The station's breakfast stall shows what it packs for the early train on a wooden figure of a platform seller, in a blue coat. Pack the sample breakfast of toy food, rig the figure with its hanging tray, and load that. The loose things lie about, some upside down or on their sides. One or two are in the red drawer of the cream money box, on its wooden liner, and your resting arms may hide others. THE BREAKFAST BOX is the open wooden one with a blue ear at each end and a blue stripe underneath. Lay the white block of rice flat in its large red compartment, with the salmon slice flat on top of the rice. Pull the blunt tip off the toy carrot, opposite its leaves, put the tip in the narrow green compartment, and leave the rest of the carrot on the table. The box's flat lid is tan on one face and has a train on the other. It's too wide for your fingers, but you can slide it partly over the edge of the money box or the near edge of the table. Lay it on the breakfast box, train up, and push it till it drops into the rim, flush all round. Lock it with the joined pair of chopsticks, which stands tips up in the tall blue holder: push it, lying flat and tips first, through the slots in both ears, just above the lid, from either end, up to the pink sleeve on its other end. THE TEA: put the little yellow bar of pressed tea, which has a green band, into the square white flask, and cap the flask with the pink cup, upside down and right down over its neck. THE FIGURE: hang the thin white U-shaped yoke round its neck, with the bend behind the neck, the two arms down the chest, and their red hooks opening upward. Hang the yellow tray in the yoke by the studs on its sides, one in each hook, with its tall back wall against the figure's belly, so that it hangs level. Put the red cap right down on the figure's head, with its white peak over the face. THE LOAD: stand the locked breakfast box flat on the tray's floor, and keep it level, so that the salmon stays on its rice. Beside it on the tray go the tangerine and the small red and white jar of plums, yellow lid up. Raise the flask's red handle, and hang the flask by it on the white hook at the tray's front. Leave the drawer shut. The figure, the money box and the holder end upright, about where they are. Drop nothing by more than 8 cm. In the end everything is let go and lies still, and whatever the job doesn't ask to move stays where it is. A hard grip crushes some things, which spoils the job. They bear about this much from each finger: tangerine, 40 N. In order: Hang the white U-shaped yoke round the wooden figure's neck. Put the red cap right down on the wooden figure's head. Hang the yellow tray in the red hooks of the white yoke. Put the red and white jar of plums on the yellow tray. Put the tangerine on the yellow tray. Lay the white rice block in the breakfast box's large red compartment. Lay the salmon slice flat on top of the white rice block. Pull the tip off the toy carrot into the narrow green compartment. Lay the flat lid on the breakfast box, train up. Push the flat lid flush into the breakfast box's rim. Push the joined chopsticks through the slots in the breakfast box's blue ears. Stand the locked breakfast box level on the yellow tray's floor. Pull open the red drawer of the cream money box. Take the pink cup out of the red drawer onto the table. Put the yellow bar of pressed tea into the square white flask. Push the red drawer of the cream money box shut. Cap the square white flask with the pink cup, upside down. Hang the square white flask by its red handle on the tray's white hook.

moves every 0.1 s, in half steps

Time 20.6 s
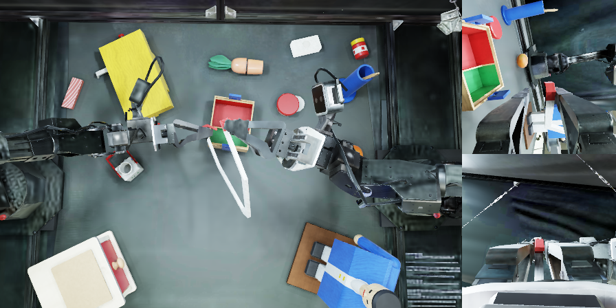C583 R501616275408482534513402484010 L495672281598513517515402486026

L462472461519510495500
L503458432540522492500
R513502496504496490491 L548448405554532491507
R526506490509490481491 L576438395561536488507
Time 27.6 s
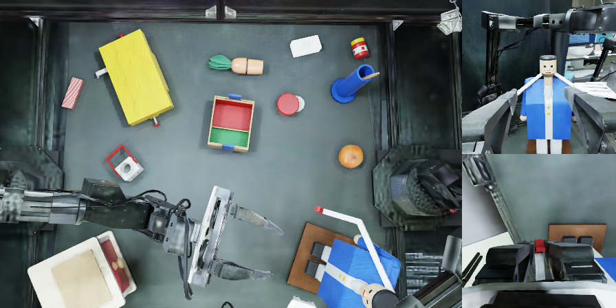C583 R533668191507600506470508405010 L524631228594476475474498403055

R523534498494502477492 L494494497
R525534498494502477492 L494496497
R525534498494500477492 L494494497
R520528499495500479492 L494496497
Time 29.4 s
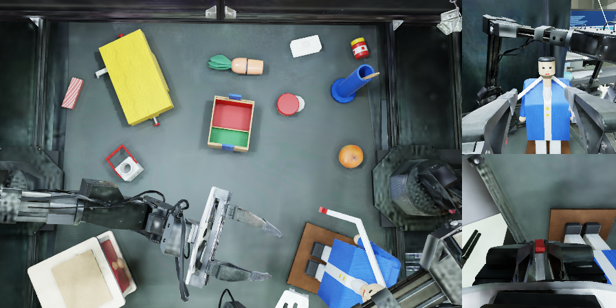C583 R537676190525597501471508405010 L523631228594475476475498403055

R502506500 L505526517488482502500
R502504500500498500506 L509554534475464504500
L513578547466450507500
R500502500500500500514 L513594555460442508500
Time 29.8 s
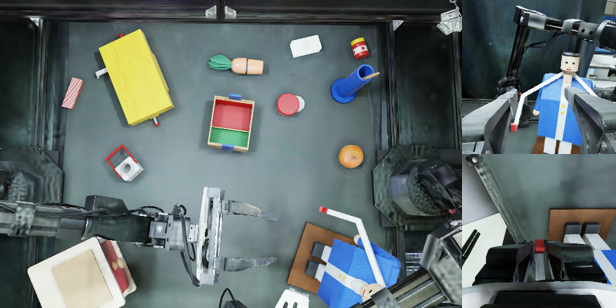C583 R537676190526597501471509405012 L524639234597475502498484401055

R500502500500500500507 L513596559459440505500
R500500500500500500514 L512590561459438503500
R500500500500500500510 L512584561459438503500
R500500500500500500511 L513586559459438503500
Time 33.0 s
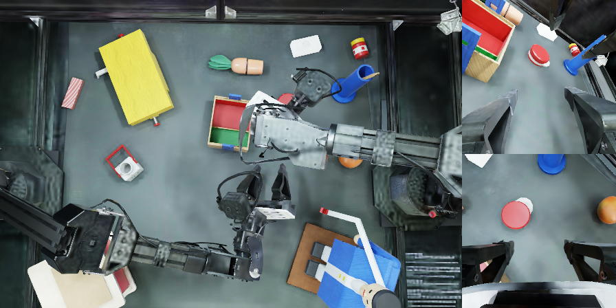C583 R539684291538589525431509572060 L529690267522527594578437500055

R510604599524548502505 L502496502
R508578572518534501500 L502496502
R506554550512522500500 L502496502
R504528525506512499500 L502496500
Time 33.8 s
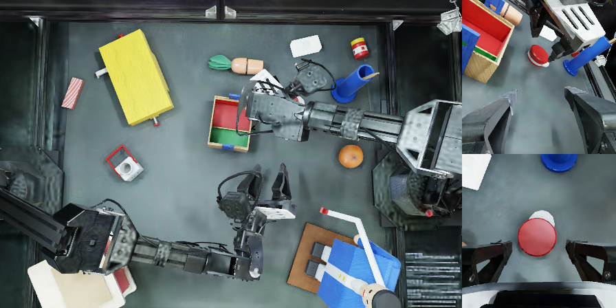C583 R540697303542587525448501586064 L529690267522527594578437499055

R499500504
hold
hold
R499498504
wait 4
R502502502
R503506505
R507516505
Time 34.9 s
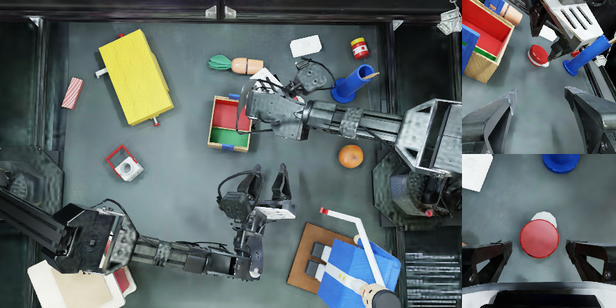C583 R540698304542587525449500586064 L529690267522527594578437499055

R513526506
R515526505498498498500
R516524503
R516520503
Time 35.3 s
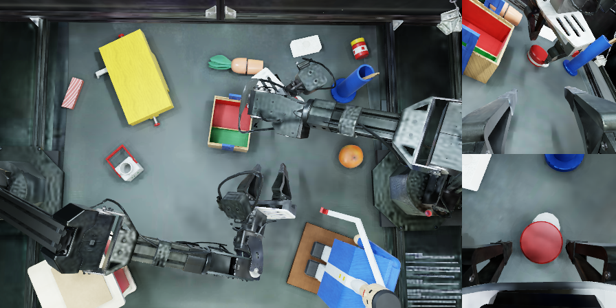C583 R541701305542587525448500586064 L529690267522527594578437499055

R514520502
R514520502
R512516500
R514516500
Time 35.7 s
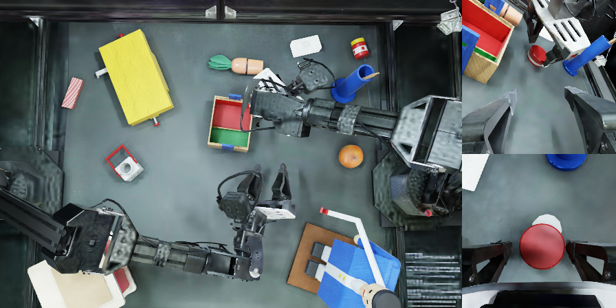C583 R542703306542587525448500586064 L529690267522527594578437499055

R514516500
R512512500
R509508497
R507504497
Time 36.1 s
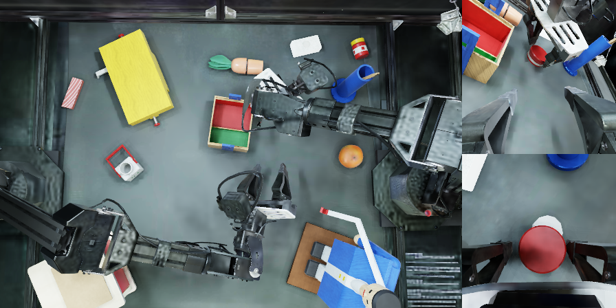C583 R543705306542587525448500585064 L529690267522527594578437499055

R509504497
R507504497
R509504497
R507504497
R507504497
R507504497
R507504497
R509504497
R507504497
R507504497
R505504497
R503504496
R503504496
R505502497
R502502498
R505502497
R505502497
R505502497
hold
R505502497
R502502498
hold
R502504498
R502508498
R502514498
R504518499
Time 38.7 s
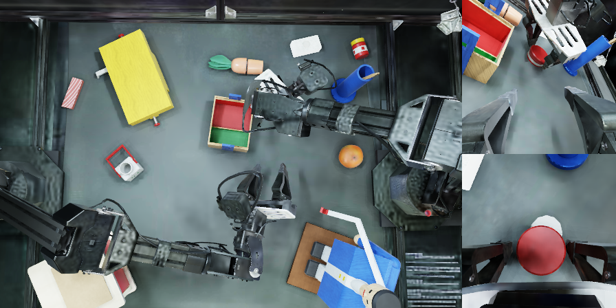C583 R543706306542587525448500585064 L529690267522527594578437499055

R505518497
R504518499
R500500500500500500500
R500500500
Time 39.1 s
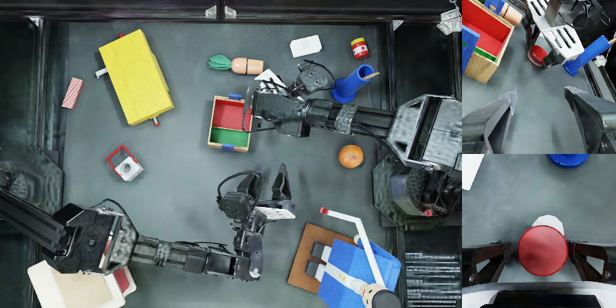C583 R543707307542587526448499586064 L529690267522527594578437499055

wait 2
R500500500
R500498500
R500498500500500500479
R498498500500500500479
R498498498500500500488
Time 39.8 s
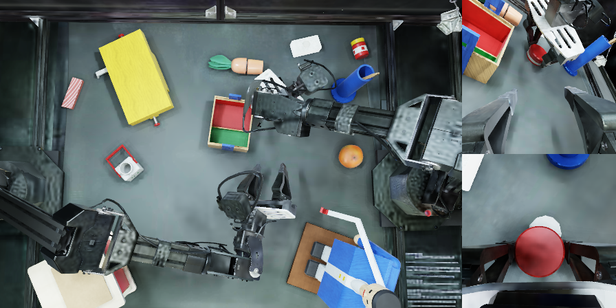C583 R544707307542587526448500586054 L529690267522527594578437499055

R498500500500500502490
R498498500500500502490
R498500500500498502490
R498498498
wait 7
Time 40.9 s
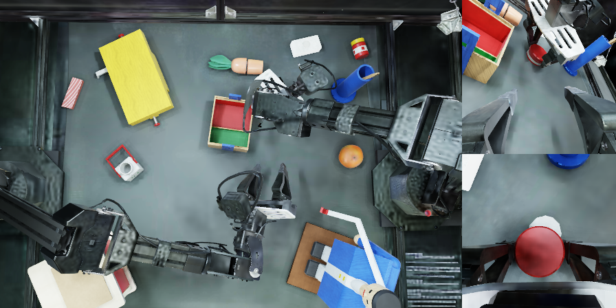C583 R543707307542587526448499586054 L529690267522527594578437499055

hold
R500484500 L502488490506508501500
R500468500 L505474481512516500500
R501434494498498498490 L509448457523534498500
R501408492498496498490 L515426432531550497500
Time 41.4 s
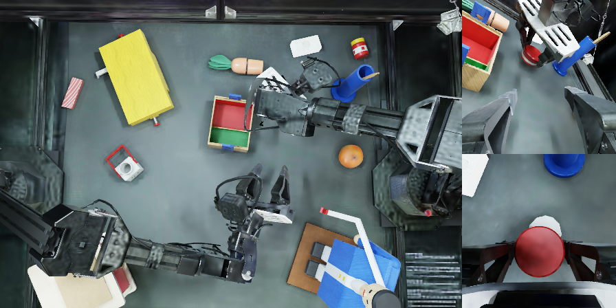C583 R544702306542587525448501585054 L529686267530521593577438489055

R503382472500480500490 L516412415537560498500
R504368450502464500490 L516410414541564499500
R505360430502450500490 L514410417543564499500
R512362425502444498490 L513412419543562499500
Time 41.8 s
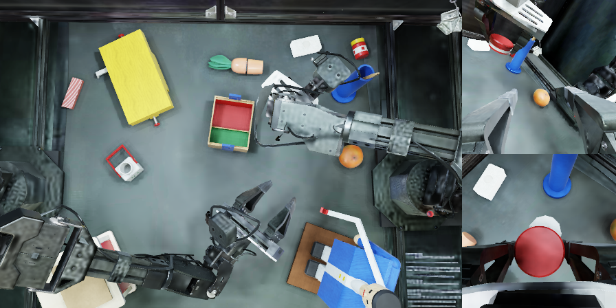C583 R545677298535587534429500571054 L533667252566497575562446444055

R514362427502444498490 L514414417541562499500
R516364428502444498490 L514416415541564499500
R514364427502446498490 L512418415541564499500
R510362429502446500490 L512420415543562499500
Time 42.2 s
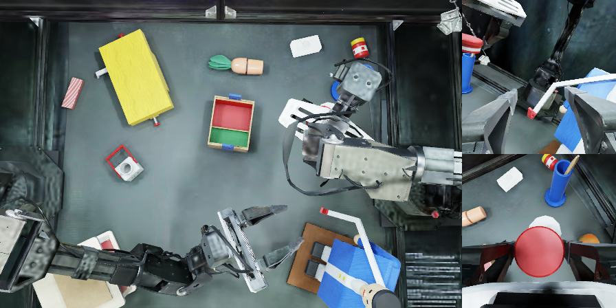C583 R548653285522587544409501542053 L535651236589481541533463413055

R508360428502446502490 L513422421543560499500
R508360426502446502490 L512424429543560499500
R508360424502444500490 L511424431543558499505
R507364422502442500490 L509428431540556501505
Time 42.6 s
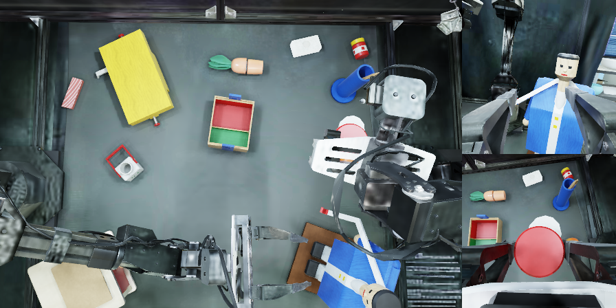C583 R551628271505587549400501507053 L537635223597474500497486401058

R508384414502436500490 L509450447532544501500
R509404408502432502490 L508462463524532500500
R508434402502430500490 L509478481512516498500
R510454400502430502490 L507490495506506499500
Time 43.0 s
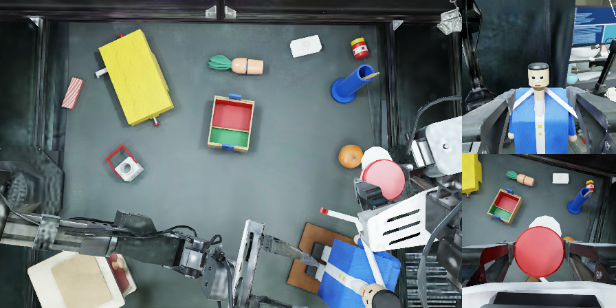C583 R554613255483587546406501465053 L538629216595476479478500402060

R508478400502430500490 L508496501
R509494398500428500490 L508496503
R509510398500428500490 L507496505
R509524396502428500490 L507494507
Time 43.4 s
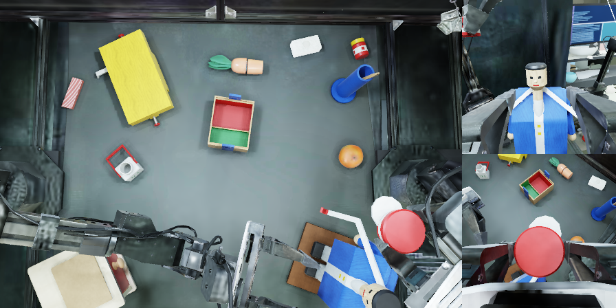C583 R557611241467587536426500432053 L537629215595477478478501403060

R509534394502426498490 L509498508
R510536392502426498490 L507496507
R512538392502428498490 L509498508
R512538390502428498490 L509498508
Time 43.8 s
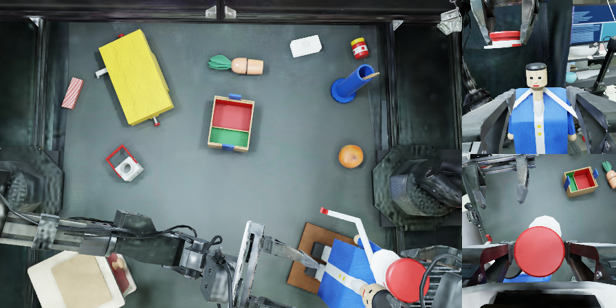C583 R560616222453587515469500405053 L537629215595477478477501403060

R509532408502442498490 L509496508
R506526428502456500490 L509498508
R501518458502476500490 L509498508
R498512475502490498490 L507502505
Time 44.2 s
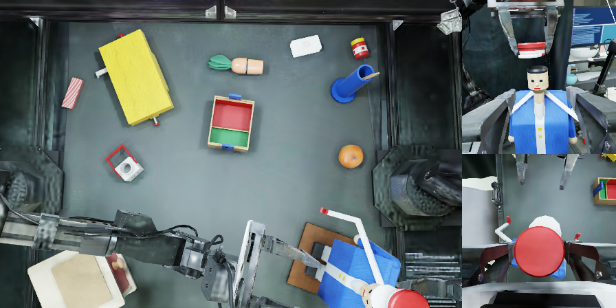C583 R562619212450587504492499400053 L538628216595476479478500402060

R496508485 L506506503
R494508487 L504508501
R494508487 L504510499
R496506487 L504510501
R494506489 L504510501
R494506487 L504510501
R494506487 L504512499
R494506489 L502510498
R494506487 L502510498
R494508487 L504510499
R494506487 L504510501
R494506487 L504512501
R494506487 L504512501
R494506487 L504510501
R494506487 L504512501
R494506487 L504510501
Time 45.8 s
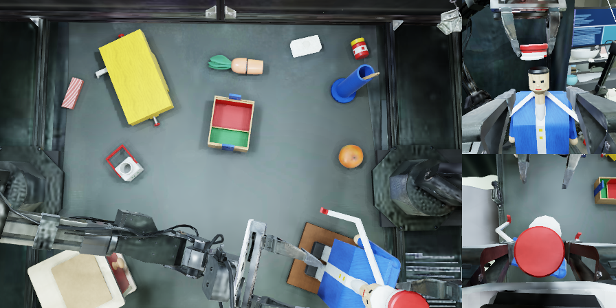C583 R562620212451587504492500400053 L538628216595475479478500402060

R496504489 L502508500
R497500493 L502508498
R499498496 L502508498
R499498496 L502508498
R499498496 L502508498
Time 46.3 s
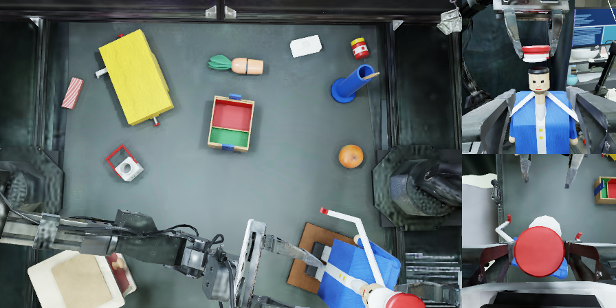C583 R561620211452587504492501400053 L538628216595475479478500402060

R499498496 L502508498
R498496498 L502506498
R499496496
R499496496
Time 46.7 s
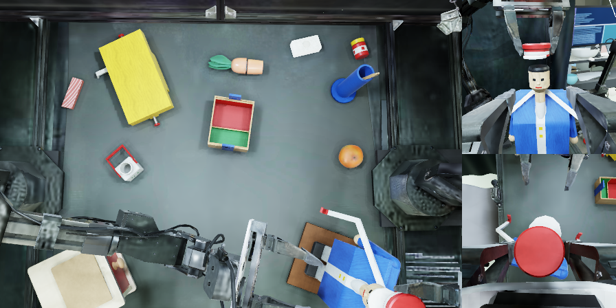C583 R561620211452587504493501400053 L539629216595476479478500402060

R499498496
hold
R496504497500498500490
R494508497498496500490
R494514501
R493518505500498498490
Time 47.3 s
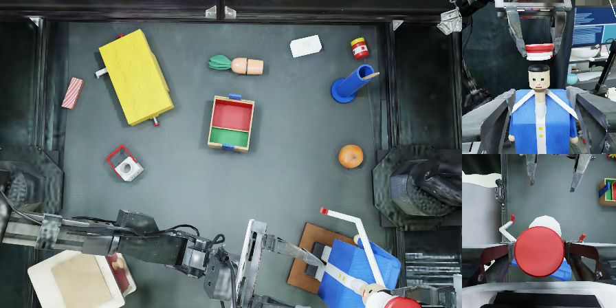C583 R561621209451587502495500400053 L539629216595476479478500402060

R493520507501498496490
R495518507
R497516508
R499516508
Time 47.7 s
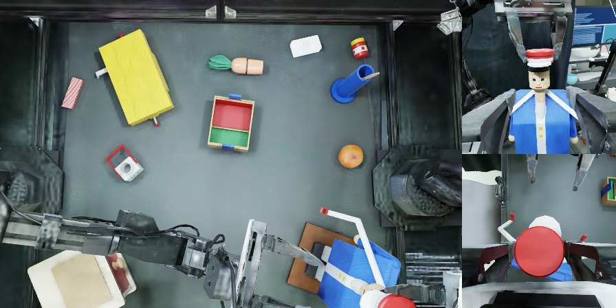C583 R560624209452588501497500400053 L539629216595476479478500402060

R499510506
R501506506
R499504506
R501504508
R499506508
R499506508
R501506506
R501504508
R499504508
R499504508
R501504506
R499504508
R499504508
R499504506
R501504506
R501504506
R499504506
R499504508
R499504508
R501504506
R501504506
R499504508
R499504506
R501504506
R499504508
R499504508
R499504508
R501504506
R501504506
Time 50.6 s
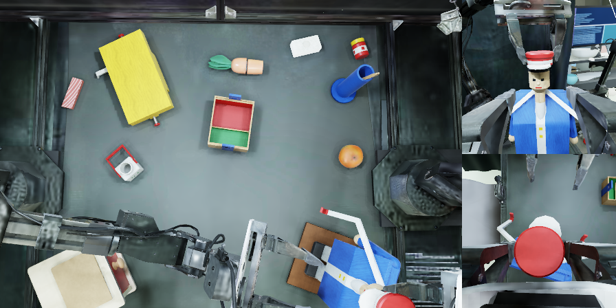C583 R560624210453588502497500400053 L539629216595476479478500402060

R499504506
R499502506
R499502504
R499502504
R499502504
R499504504
R499502504
R501502504
R501502504
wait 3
R500504502
R500506502
R498510500
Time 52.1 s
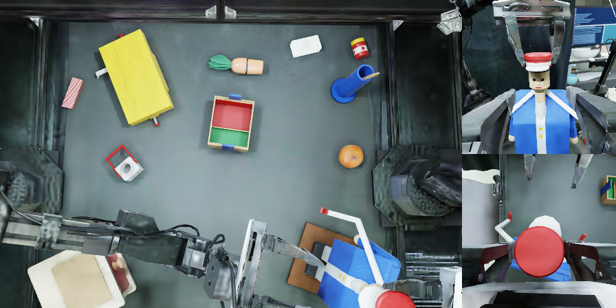C583 R560625210453588502497500400053 L539629216595476479478500402060

R500516500
R500512500
R500512500
R500514500
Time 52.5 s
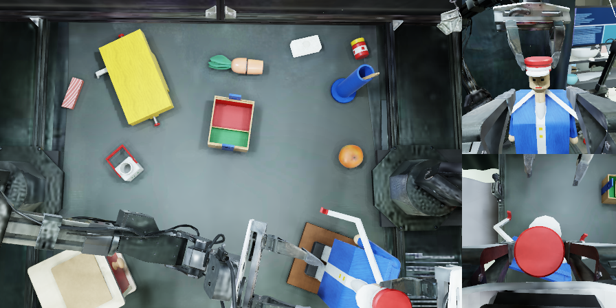C583 R560628210453588502497500400053 L539629216595476479478500402060

R500514500
R500514500
R500516500
R498516500
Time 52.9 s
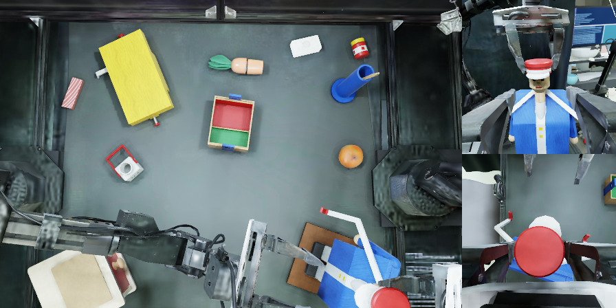C583 R560628210452588500497499400053 L539629216595476479478500402060

R498518500
R500500500500500500490
hold
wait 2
R500504500500500500505 L495500503493500505500
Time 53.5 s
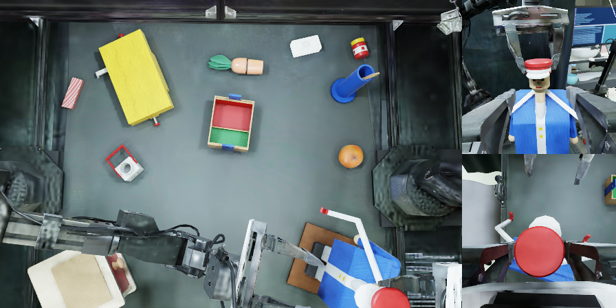C583 R560628210451587500497498400053 L539629216595476479478499402060

L490498509487500508500
R500504500502500498514 L476498522472502520500
R500504500502500498507 L462490532459502528500
R500502500500500500508 L449486548450498534500
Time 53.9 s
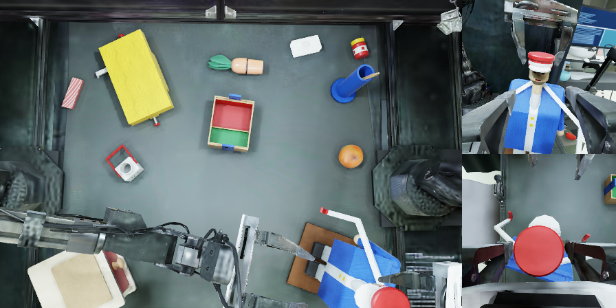C583 R560628211451587500497498400062 L535630219597485482479477405060

L443490564445496538500
R498502498 L433492576441492537494
L425498583441488537494
R506488499 L412502593443484535495
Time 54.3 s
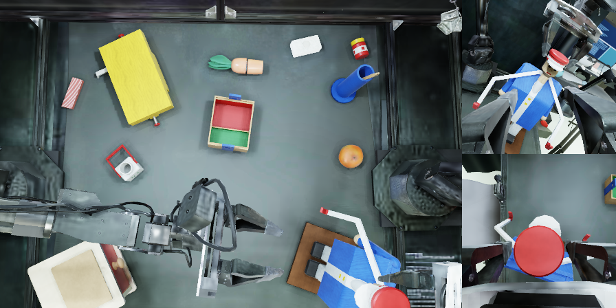C583 R560629211451587500497498400064 L525628229599500488490444418055

R512476500 L400504603446482534500
R523448506497492506500 L390506614449476528500
R531422511492484513500 L387508619456470523500
R517422531487470530500 L385512617459468517500
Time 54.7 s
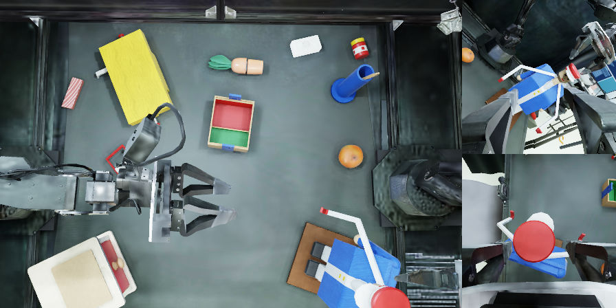C583 R564620213448585495503496400064 L504627250599515501514417445054

R500438549484460546500 L386516615457464515500
R484454558491460557493 L386518615456460511495
R475464565498466562493 L386518615454458509495
R471474562508472564493 L388518615455452505495
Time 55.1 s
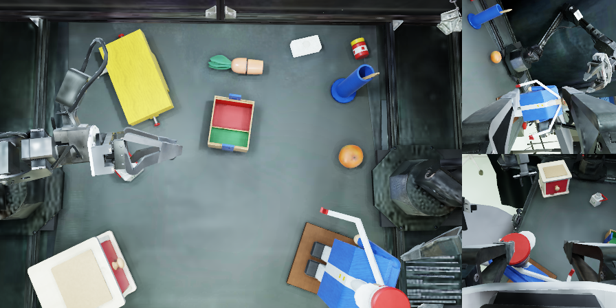C583 R562611223426563476529498404058 L484626270596521520526406477049

R466478561514478565500 L388520613455450503500
R464484559524484565494 L390522614459446501500
R462488559530492562500 L392524612460444499500
R461492554537500557494 L397534607459444501500
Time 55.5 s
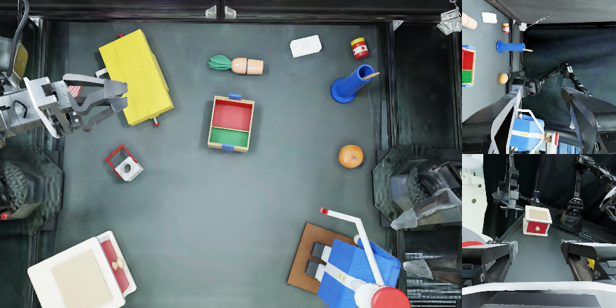C583 R556608235409533477533528410051 L464626290586527544523404513048

R456494556540508553500 L404538602457446501500
R457498554547510548495 L412554593453446502495
R453498561551514545500 L417566586449446502495
R453502563552518539495 L427580575448450506500
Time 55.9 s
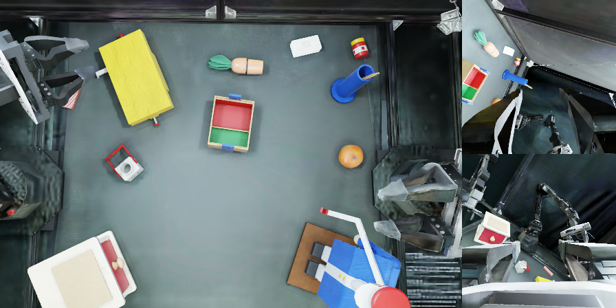C583 R550607245401511488517559421046 L450631304571538559512410542044

R451502565551520537500 L432592570446452509500
R446514568554522527494 L444610560441456511500
R442524571557524522500 L451616553439458512500
R436544583559526512494 L459624542437462512500
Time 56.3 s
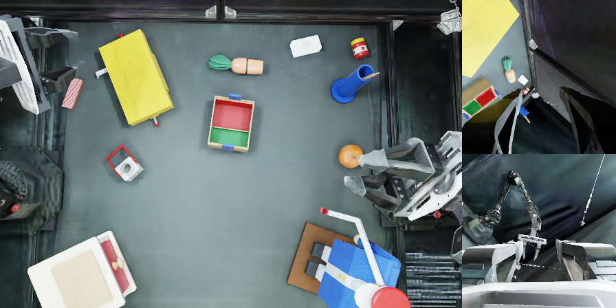C583 R541608259401491505490587452038 L438649315550563559497433574044

R433562588560528506500 L464628535435464514500
R437590589552526494495 L469634527435464516495
R441612590538526488500 L474634522434464518495
R445624588531522483500 L477634518436464520500
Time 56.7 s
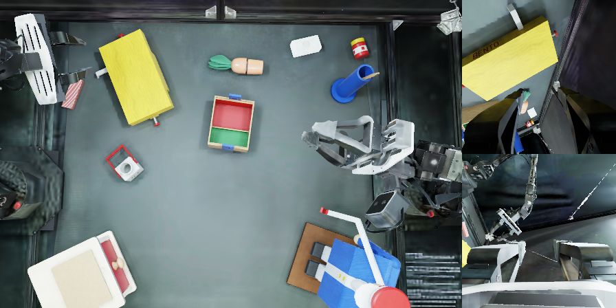C583 R530623274402490517488599488033 L432671319533586539482465592040

R447630587526520478500 L475632518436464520500
R460606570519516481500 L475622516442466521500
R471580554514512488500 L475616514446466519500
R483542528505506495500 L482586509459474516500
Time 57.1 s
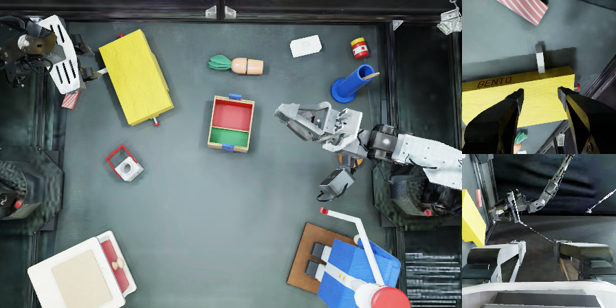C583 R523641286403498525499600503032 L429692322517598513465493593039

R494520513 L485560506472482512500
R499506506 L490532500485490506500
L492516499491496503500
R501502504 L494508499
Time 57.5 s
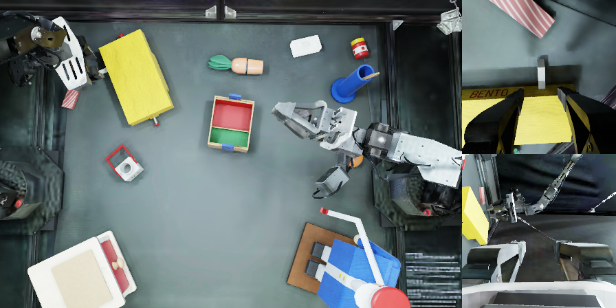C583 R523642286403499525500600503032 L428697322514599506460500592039

R501500504 L496506497
L494506497
L495506495
L494506497
L494506497
L494506497
L494506497
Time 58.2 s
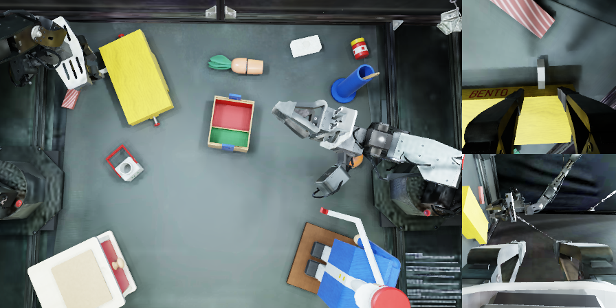C583 R523642287403499526499600503032 L428697322514599506460500592039

L494504497
L495506495
L494504497
L494506497
L494504497
L494506497
L494504497
L494506497
L494504497
L494504497
L494504497
L494506497
L495506495
L496504497
L496504499
L496504497
L498510498
L500514500
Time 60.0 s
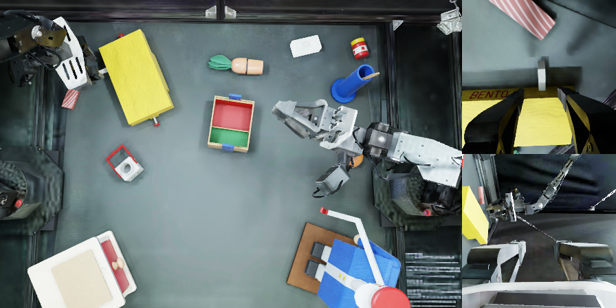C583 R523642287403499526499600502032 L428697322513599505460501591039

L502518502
L502516498
L502516498
L504518499
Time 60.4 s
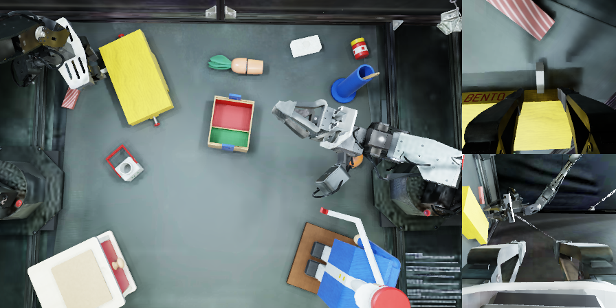C583 R523642287403499526499600502032 L428699323513599505459501591039

L503520496
L505522495
L503524494
L503524492
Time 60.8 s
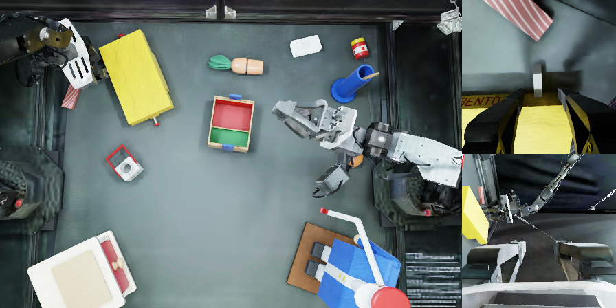C583 R523642287403499526499600502032 L429702324513599506458500591039

L501520492
L502522488
L502524488
L502526486
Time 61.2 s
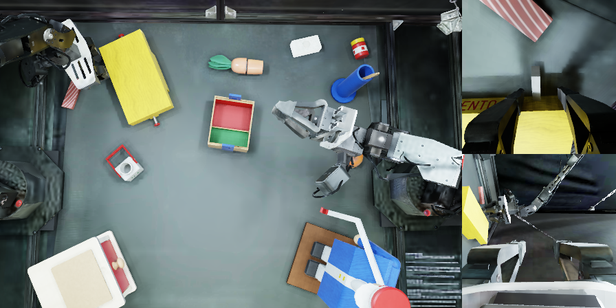C583 R523642287403499526499600502032 L429704325514599506458500591039

L501526484
L501522484
L500520486
L500524486
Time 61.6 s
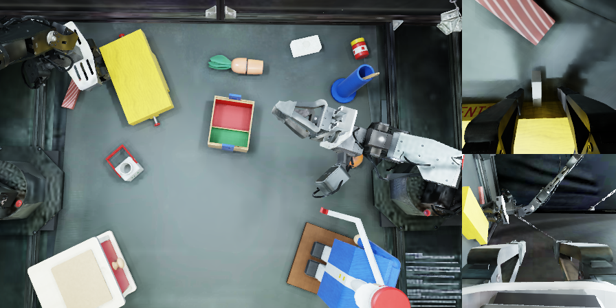C583 R523642287403499526499600502032 L430707325514599506458500591039

L499524484
L498524486
L500500500500500500500
L500500500
